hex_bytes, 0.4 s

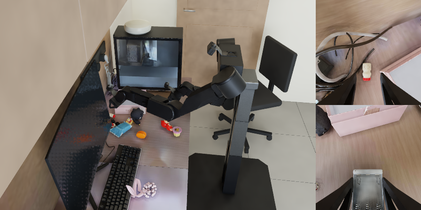R 67 1146 1710, -60 77 22, 33 -1 94, 47. L -283 1124 1640, -56 77 32, 48 -1 87, 39. Camera 1217, 0 56 83, 100 0 0

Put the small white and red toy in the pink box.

82F7FA8148008017FBF788008008008008008009D8
